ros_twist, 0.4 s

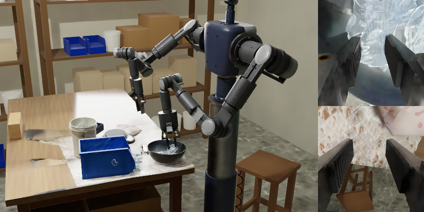R 403 -229 154, -15 -1 -99, 18 -98 -2, 38. L 338 93 62, -13 5 -99, 94 -32 -14, 25. Camera 973 1687 908, -31 -89 -34, -94 33 0

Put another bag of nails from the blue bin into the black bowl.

right_twist: {linear: {x: 0.000, y: 0.000, z: 0.000}, angular: {x: 0.00, y: 0.00, z: 0.00}}
right_gripper: {position: 0.040}
left_twist: {linear: {x: 0.003, y: 0.002, z: -0.051}, angular: {x: 0.01, y: 0.00, z: 0.00}}
left_gripper: {position: 0.020}
